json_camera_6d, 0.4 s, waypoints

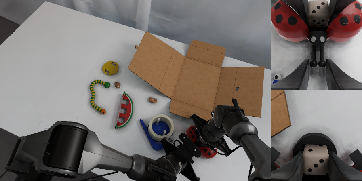R 245 178 709, 0 49 87, 61 69 -39, 29. L 178 225 693, 52 5 85, 59 70 -40, 22. Camera 732, 0 -49 -87
{"right": {"position": [0.245, 0.178, 0.709], "rotation": [0.794, -0.529, 0.300, 0.608, 0.691, -0.391], "gripper": 0.029}, "left": {"position": [0.178, 0.225, 0.693], "rotation": [0.621, -0.709, -0.333, 0.589, 0.703, -0.400], "gripper": 0.022}}

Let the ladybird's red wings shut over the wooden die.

{"right": {"position": [0.247, 0.177, 0.707], "rotation": [0.794, -0.528, 0.301, 0.608, 0.685, -0.402], "gripper": 0.040}, "left": {"position": [0.178, 0.225, 0.693], "rotation": [0.622, -0.706, -0.338, 0.588, 0.707, -0.393], "gripper": 0.022}}
